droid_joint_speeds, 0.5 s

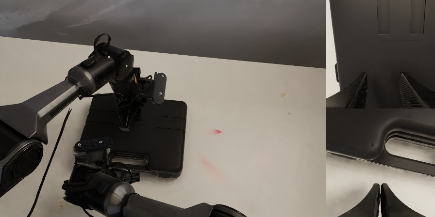R joints 66 132 -99 -25 52 66, 265 120 42, 40 5 -92, 22 -97 5, 0. L joints -25 129 -109 -5 66 67, 439 75 88, 15 -12 -98, -99 2 -15, 33. Camera 13 -43 736, 56 7 -82, 12 -99 0

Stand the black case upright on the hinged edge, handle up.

[-0.14, -0.45, 0.74, -0.13, -0.39, -0.06, 1.00, 0.02, -0.44, 0.80, -0.38, -0.26, 0.21, 0.68]
